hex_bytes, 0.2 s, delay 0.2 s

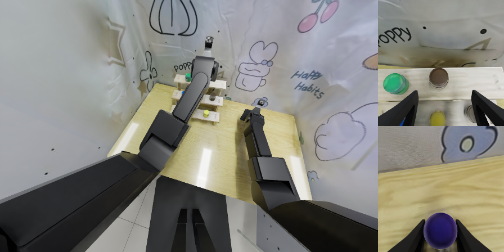R 388 547 382, 36 64 68, 88 0 -47, 34. L 78 316 459, 16 64 75, 98 0 -21, 60. Base. Camera 573, 1 88 48, 100 -1 0

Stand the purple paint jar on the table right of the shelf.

7F27FF808800800800B24800807802800800800666800800800
